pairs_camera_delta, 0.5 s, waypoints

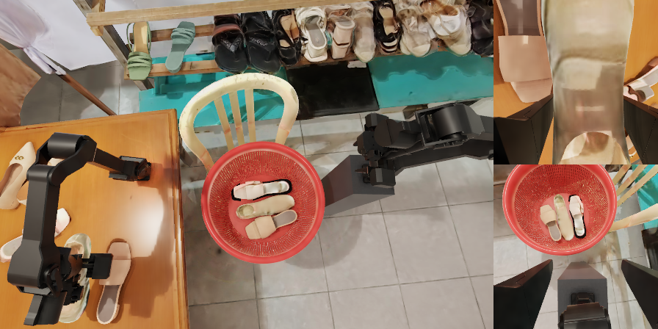R 306 -20 748, -40 23 89, 4 -96 27, 71. L -463 269 746, -33 26 91, -94 -13 -30, 58. Camera 921, -1 -27 -96

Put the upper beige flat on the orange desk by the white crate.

R: position x=-2 y=-1 z=+2 rotation rx=+0.1 ry=+0.8 rz=-0.3 grip=+1 | L: position x=-84 y=+124 z=+57 rotation rx=-16.8 ry=+22.2 rz=+32.3 grip=-40
